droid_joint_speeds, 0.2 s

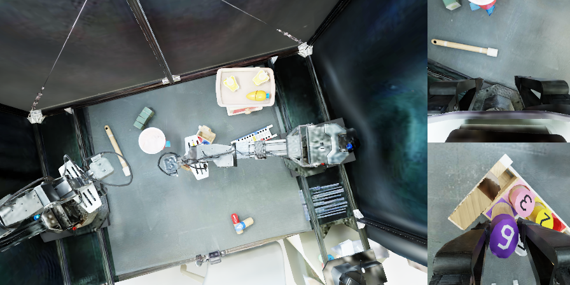R joints -12 15 7 4 54 -14, 77 -19 97, -1 22 -98, 100 3 0, 24. L joints 19 -32 27 1 89 -5, 74 279 253, 4 -9 -100, -92 -39 0, 45. Camera 41 -83 1002, 9 -3 -100, -25 -97 0

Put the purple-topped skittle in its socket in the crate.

[0.00, 0.00, 0.00, 0.00, 0.00, 0.00, 1.00, 0.00, 0.00, 0.00, 0.00, 0.00, 0.00, 0.24]
